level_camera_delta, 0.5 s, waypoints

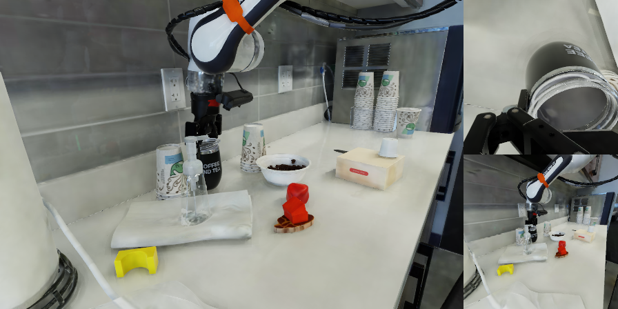R -83 217 679, -10 99 4, -41 0 -91, 82. Camera 314, -1 31 95, 100 4 0

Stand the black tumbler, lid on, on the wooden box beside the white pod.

R502448498499500499460
